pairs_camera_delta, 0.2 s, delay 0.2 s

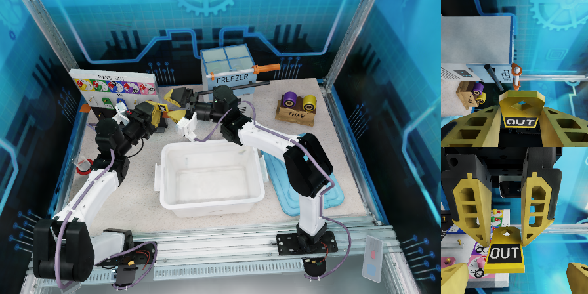R -160 -129 828, -98 -16 7, 2 -51 -86, 73. L -204 -120 834, 53 -72 45, 0 -53 -85, 29. Camera 945, 0 -53 -85

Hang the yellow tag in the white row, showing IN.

R: position x=-8 y=+3 z=+11 rotation rx=-1.0 ry=+0.7 rz=-0.9 grip=+1 | L: position x=+0 y=+0 z=+0 grip=-6
